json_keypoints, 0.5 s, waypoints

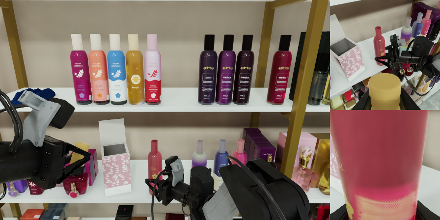R 499 25 50, 59 81 2, 81 -59 -4, 44. L 244 152 287, 79 -50 -36, -53 -85 2, 25. Camera -124 -7 498, 95 -1 -32, -1 -100 0
{"right": {"points": [428.7, -72.5, 47.4, 473.5, 43.2, 50.9, 525.0, 5.9, 48.2]}, "left": {"points": [149.7, 211.6, 330.3, 232.3, 132.5, 287.5, 256.2, 170.9, 286.6]}}

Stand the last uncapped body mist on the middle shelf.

{"right": {"points": [433.0, -69.5, 42.1, 473.9, 50.8, 47.3, 540.0, -1.0, 45.6]}, "left": {"points": [152.7, 211.6, 327.6, 232.6, 133.8, 282.3, 245.2, 149.3, 282.3]}}
